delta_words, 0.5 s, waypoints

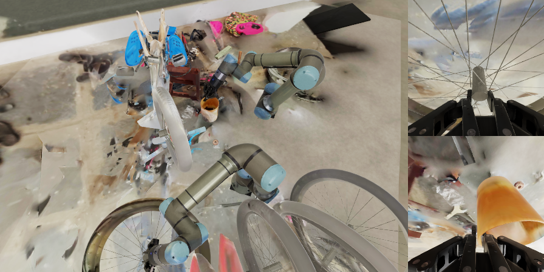R 4 1371 1107, -52 77 -37, 53 -5 -85, 11. L -254 1278 154, -54 84 4, -7 0 -100, 33. Camera 1590, 0 86 52, 100 0 0

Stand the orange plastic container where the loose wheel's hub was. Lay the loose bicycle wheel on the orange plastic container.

R left 75 up 6 near 209 cw 5 close 11 L right 0 tipaway 0 close 33
